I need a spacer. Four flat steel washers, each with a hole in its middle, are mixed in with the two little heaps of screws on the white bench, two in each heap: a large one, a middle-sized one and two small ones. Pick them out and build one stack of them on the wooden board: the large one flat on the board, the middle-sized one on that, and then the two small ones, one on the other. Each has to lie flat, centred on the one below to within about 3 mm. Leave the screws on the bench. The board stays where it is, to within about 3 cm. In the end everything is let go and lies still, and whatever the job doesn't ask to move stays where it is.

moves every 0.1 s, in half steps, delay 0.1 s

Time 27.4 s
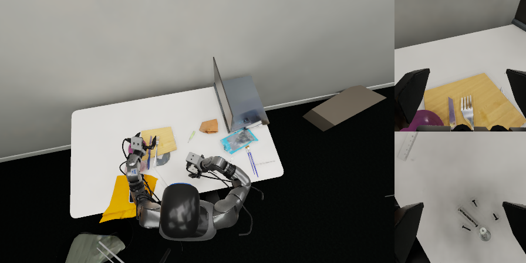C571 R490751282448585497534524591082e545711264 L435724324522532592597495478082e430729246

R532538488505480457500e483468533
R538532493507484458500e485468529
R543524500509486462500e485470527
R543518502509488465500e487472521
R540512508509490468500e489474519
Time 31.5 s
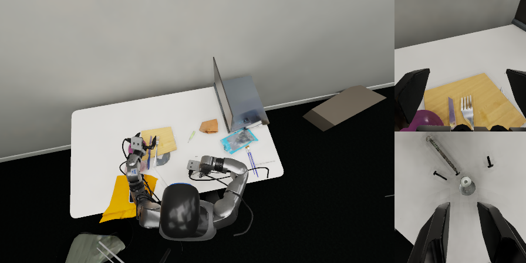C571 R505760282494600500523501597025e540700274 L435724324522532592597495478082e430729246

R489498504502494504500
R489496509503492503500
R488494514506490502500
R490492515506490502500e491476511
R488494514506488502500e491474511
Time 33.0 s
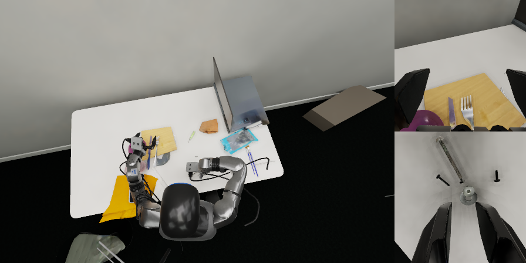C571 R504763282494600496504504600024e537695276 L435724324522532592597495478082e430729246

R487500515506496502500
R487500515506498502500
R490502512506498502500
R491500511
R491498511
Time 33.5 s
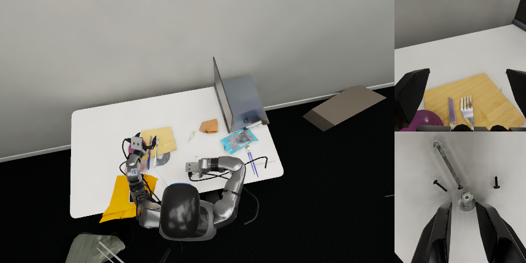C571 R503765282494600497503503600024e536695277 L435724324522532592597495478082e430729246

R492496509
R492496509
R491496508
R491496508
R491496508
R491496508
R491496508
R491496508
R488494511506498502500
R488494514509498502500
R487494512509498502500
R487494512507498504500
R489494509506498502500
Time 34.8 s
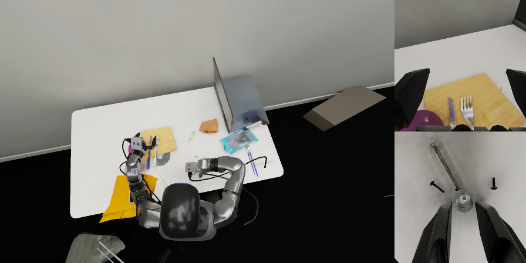C571 R503765283495600499503501600024e536695277 L435724324522532592597495478082e430729246

R489494509505500504500
R489494509505500504500
R489494509505500504500
R489494509505498504500
R489494509505498504500
R489494509505498504500
R489494509
R489494509502498504500
R489494509502498504495
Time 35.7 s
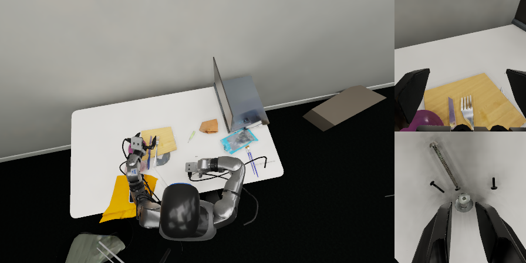C571 R503765283495600499503501600024e536696277 L435724324522532592597495478082e430729246

R489494509503500503495
R489494509505500504495
R491494508503500503495
R489494509505498504495
R491494511505498504495
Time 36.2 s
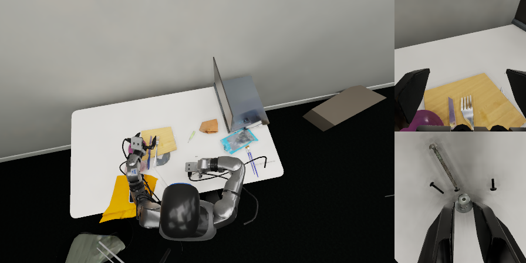C571 R503765283495600499503502600018e535695277 L435724324522532592597495478082e430729246

R489494509505498504495
R491494508503500503508
R491494508
R491494508
R489494509
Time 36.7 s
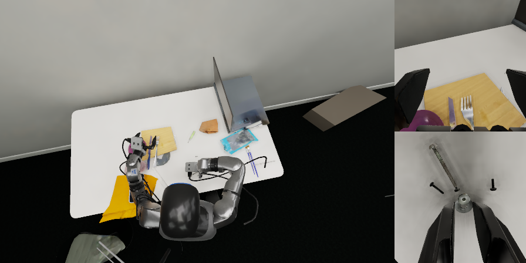C571 R503765283495600498503502600018e536695276 L435724324522532592597495478082e430729246

R491494511
R491494511
R491494508
R491494508
R491494508
R491494511
R491490511505498504500
R491488511505498504500
R489488509505500510500
R489486509507500516500
R487486510506502526500
R481486510508500531500
R481486510508502536500
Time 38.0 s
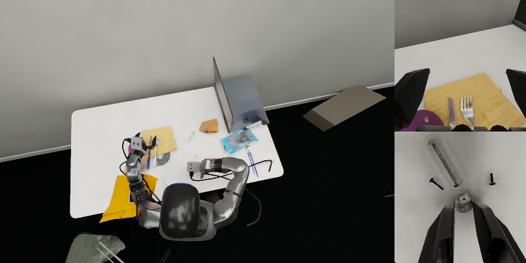C571 R504764283484599500506501600018e542695274 L435724324522532592597495478082e430729246

R477484509509500542500
R478482510511502549500
R475482510511502554500
R475480510513500553500
R472480511512500550500
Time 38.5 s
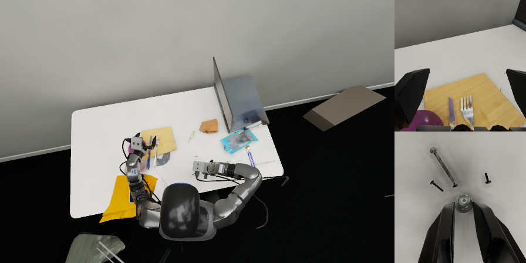C571 R503764283454589505512501599018e553695266 L435724324522532592597495478082e430729246

R478480513510500543500
R484480515511502539500
R484480515511500530500
R487480515511500528500
R488482514510500519500
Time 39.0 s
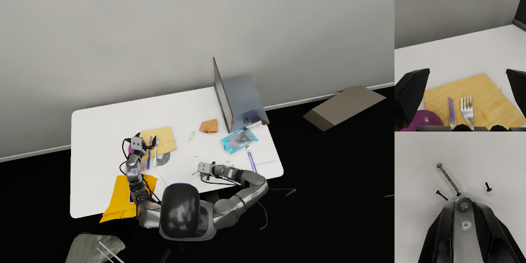C571 R501763283433574509514501599018e558697259 L435724324522532592597495478082e430729246

R491486513508500515500
R491486513506500508500
R494488513506500505500
R494488510
R492488509
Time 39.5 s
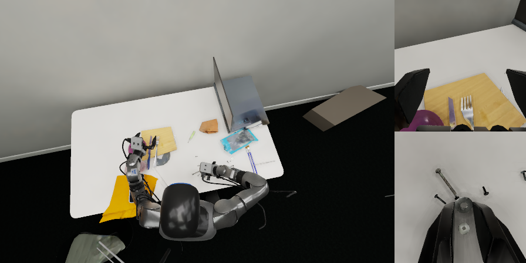C571 R500763283430570510515500599018e559698258 L435724324522532592597495478082e430729246

R494488510
R494490510
R494490510
R494490510
R494490510
R494488510
R495490509
R495492506
R496492505
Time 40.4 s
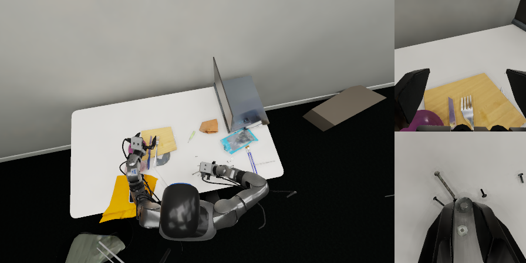C571 R500762284429570511514499599018e559698258 L435724324522532592597495478082e430729246

R496494505
R496494505
R496494505
R496494505
R496494505
R496494505
R496494505
R496494505
R497496503
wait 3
R495488503
R492478506
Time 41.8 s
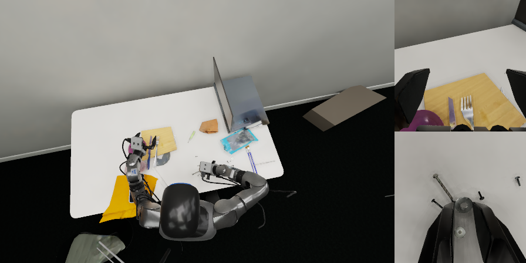C571 R499761284429569512514498599018e558698259 L435724324522532592597495478082e430729246

R472470523498506499500
R455468540497512497500
R429474561496522499500
R416484573494530498500
R413496583495536496500
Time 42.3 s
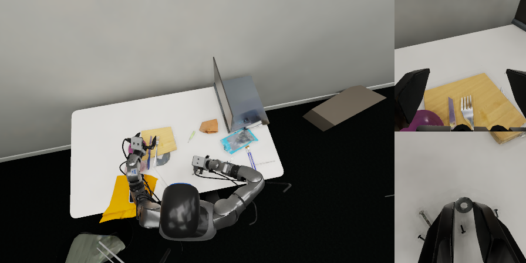C571 R486754294429569517521498598018e551698266 L435724324522532592597495478082e430729246

R414500587497538495500
R429506586497536495500
R437510583498532496500
R452512575498524496500
R459512563501518496500
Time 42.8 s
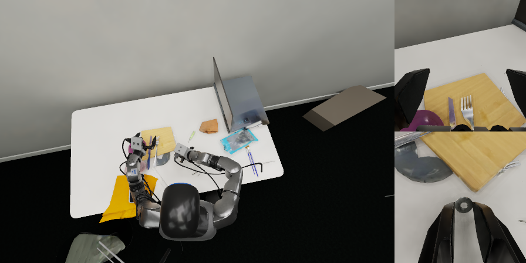C571 R467756309436570531541498591018e532704275 L435724324522532592597495478082e430729246

R474508546500510497500
R481506531501506498500
R493500523
R497496513
R499494507
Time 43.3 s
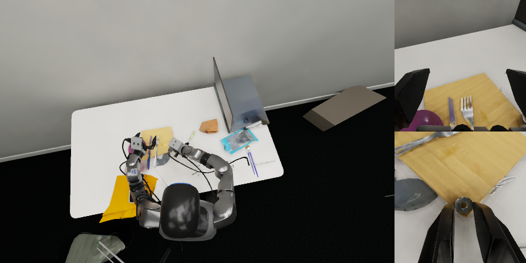C571 R464758315439572533546499589018e523704276 L435724324522532592597495478082e430729246

R496492505
R496492505
R496494505
R496494505
R496494505
R495494503
R496494502
R497494503
R497496503
R499496502
R499496502
R499496502
R500496503
R499496502
R499496502
R499496502
R500496503
R500496503
hold
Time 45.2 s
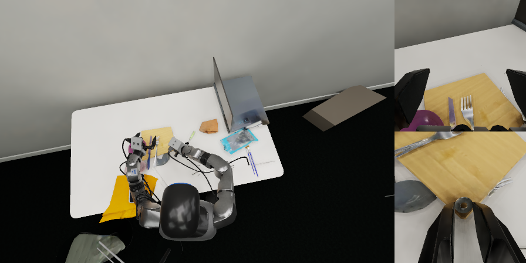C571 R463757316438571533546498589018e522704276 L435724324522532592597495478082e430729246

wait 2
R497502503
R495504503
R493510508
R491512508
R492514506
R498514506
R499514504
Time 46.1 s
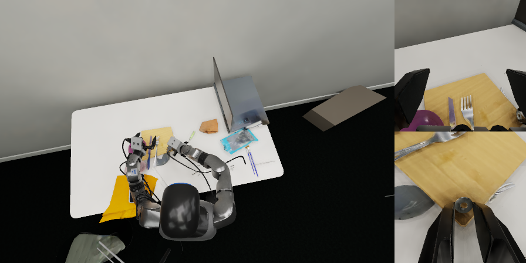C571 R461759317438571534546498589018e519705276 L435724324522532592597495478082e430729246

R499514502
R500512500
R501510498
R501510496
R501510496
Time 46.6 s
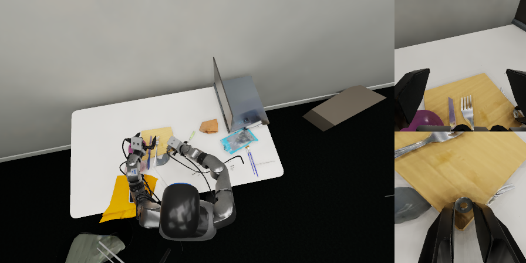C571 R461760318438571534546498589018e518705275 L435724324522532592597495478082e430729246

R501508496
R501508496
R502508494
R501508496
R501508496
R501508496
R500508494
R502508494
R501508496
R502508494
R501508496
R501508496
R502508494
R501508496
R501508496
R502508494
R501508496
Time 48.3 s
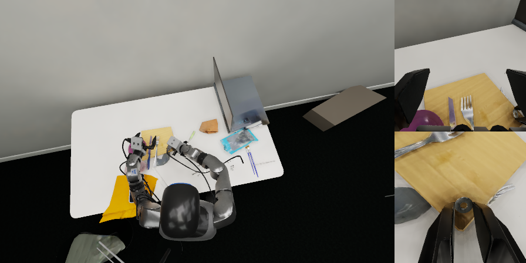C571 R461760318438571534546498589018e518705275 L435724324522532592597495478082e430729246

R501508493
R502508494
R501508496
R503508497
R503508497
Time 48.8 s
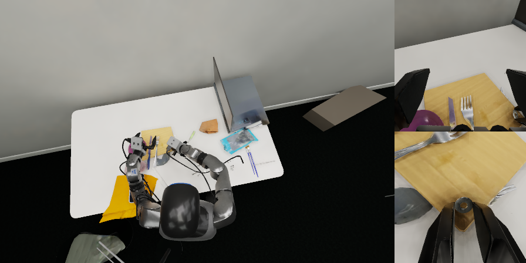C571 R461760318438570534546498589018e518705275 L435724324522532592597495478082e430729246

R501508496
R501508496
R503508497
R502510494
R502510494
R501510496
R501508496
R502510494
R502508494
R502508494
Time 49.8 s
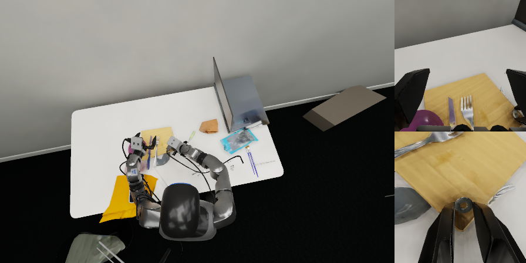C571 R461760318438570534546498589018e518705275 L435724324522532592597495478082e430729246

R502508494
R504508495
R504510495
R503508497
R501506496
R501506496
R501506496
R501506496
R503506497
R501506496
R503506497
R503506497
R501506496
R503506497
R503506497
R503506497
R503506497
R503506497
R501504498
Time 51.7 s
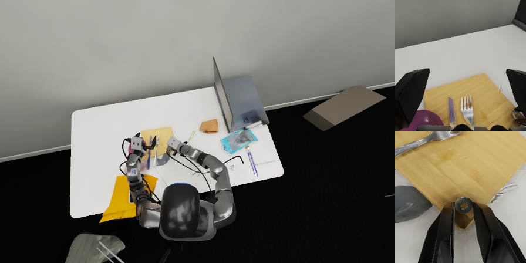C571 R461760317438571534546498589018e518706275 L435724324522532592597495478082e430729246

hold
hold
hold
R500502500
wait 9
R501502498498500499514
R501502498498500499514
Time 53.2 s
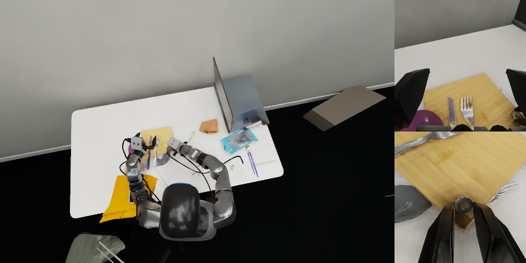C571 R461761317438571534546498589023e518706275 L435724324522532592597495478082e430729246

R500500500500500500509
hold
R497498503
R497496503
R499496504
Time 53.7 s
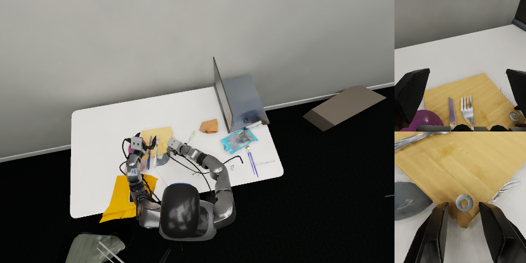C571 R461762317439572533546498589031e517706275 L435724324522532592597495478082e430729246

R499494504
R499494504
R499494504
R499494504
R499494504
R499494504
R497496503
R499496502
R499496502
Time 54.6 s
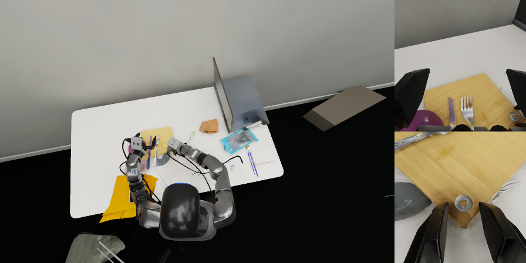C571 R461761317439572533546498589031e517706275 L435724324522532592597495478082e430729246

hold
hold
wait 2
R506488500
R511478499
R536470489499506502500
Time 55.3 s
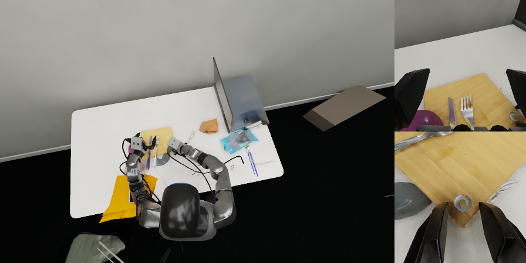C571 R463760317439571534546497589031e522705275 L435724324522532592597495478082e430729246

R555466479496512502500
R581474467494524500500
R590484456492530501500
R603488460492538501488
R595486460493540502488
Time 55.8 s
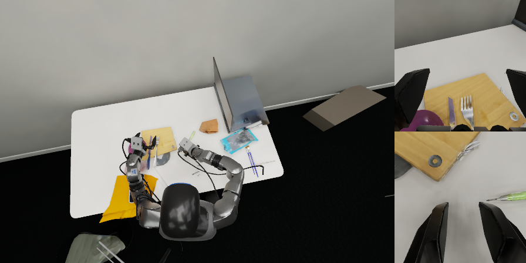C571 R484756313449574544563497577027e539703271 L435724324522532592597495478082e430729246

R594490462493544502493
R595490466494546500500
R595490469494548500500
R597492470496548502500
R600496470495548503500
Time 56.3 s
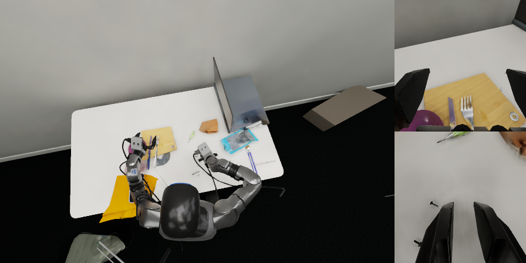C571 R509755305470577556587498550020e555701260 L435724324522532592597495478082e430729246

R603496472496548502500
R604498474494546500500
R606502472494544500500
R602508474496538502500
R593514475499532502500
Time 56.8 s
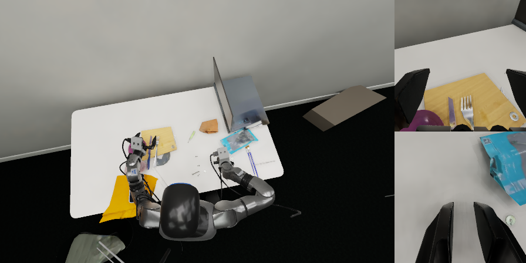C571 R533756299491580560598497518020e564695248 L435724324522532592597495478082e430729246

R577518481499522502500
R570524483500516500500
R552522489500508500500
R542520488
R526512491
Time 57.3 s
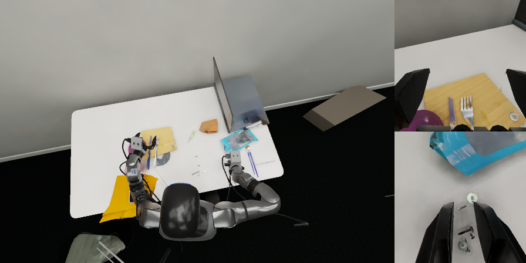C571 R545759296496579561600500508020e566692243 L435724324522532592597495478082e430729246

R519508490
R512506492
R512508492e501506490
R512508492
R511506494
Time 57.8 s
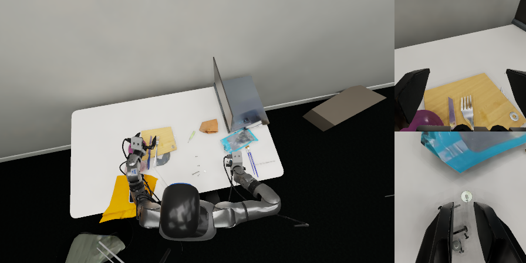C571 R546760295496580560600500507020e566692242 L435724324522532592597495478082e430729246

R508502497
R509504492
R509506492
R509506492
R509506492
R509506492
R509506492
R509506492
R507504495
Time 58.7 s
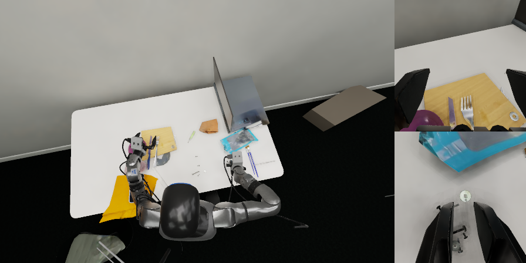C571 R547760295496580560600499507020e567693242 L435724324522532592597495478082e430729246

R505502497
R504502498
R504502498
R503502497
hold
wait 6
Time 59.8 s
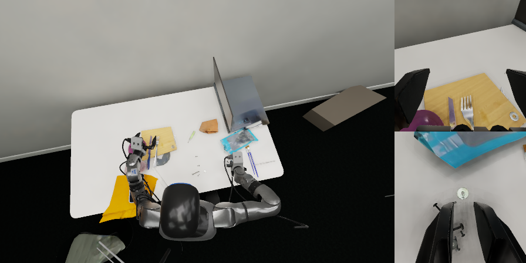C571 R547761295497580560600499507020e566693242 L435724324522532592597495478082e430729246

R500500503
R500502506
R501508511
R501512517
R501514517
R502514513
R502512510
R501512508
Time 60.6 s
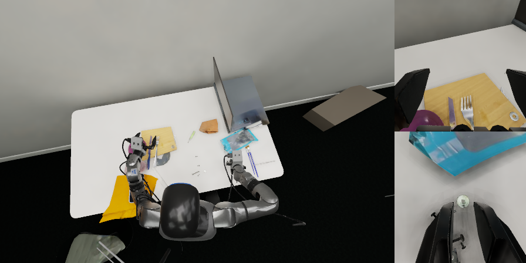C571 R548763298497580560600499507020e566696243 L435724324522532592597495478082e430729246

R500510506
R500508506
R499506504
R499504504
R497502503
